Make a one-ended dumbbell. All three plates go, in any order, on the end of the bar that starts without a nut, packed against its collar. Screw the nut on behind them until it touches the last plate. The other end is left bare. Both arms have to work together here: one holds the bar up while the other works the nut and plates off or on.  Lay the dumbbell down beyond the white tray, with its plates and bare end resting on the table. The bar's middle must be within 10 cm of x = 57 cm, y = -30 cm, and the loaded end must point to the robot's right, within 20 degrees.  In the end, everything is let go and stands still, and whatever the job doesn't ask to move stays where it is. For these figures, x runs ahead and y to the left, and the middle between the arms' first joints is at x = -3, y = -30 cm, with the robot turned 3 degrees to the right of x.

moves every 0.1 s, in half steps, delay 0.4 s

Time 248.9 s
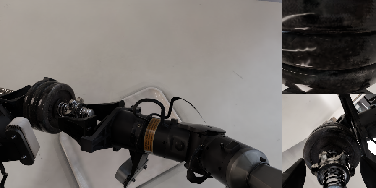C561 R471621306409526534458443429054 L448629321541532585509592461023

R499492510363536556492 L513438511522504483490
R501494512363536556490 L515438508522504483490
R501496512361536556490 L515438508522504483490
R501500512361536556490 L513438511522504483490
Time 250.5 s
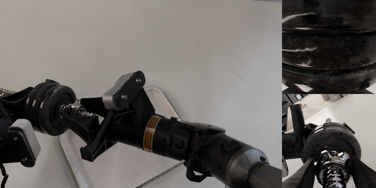C561 R471620307410524537544558569045 L449629320541533585508591460023

R492500497535490488525 L510434513524502481490
R494498497600474462515 L510434513524502481490
R498498502624470454500 L512434513524502481490
R498498502629468451500 L512434513524502481490
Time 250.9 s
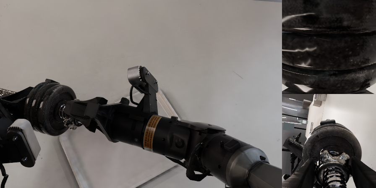C561 R471621308411525537530595507054 L449629320542533585508591460023

R498500502631468451500 L512434513524502481490
R498500502631468451500 L512434513524502481490
R498502502631468449500 L514434513524502483490
R498502502631468449500 L514434513524502483490
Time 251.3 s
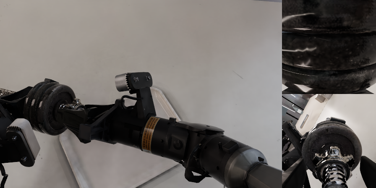C561 R470620307410524537543563565068 L449629320541533585509591460023

R498502504631468449500 L512436513524502483490
R500504504631468449500 L513436511524504483490
R501502506629470449500 L513436511524504483490
R499502506629470449500 L515434510524504481490
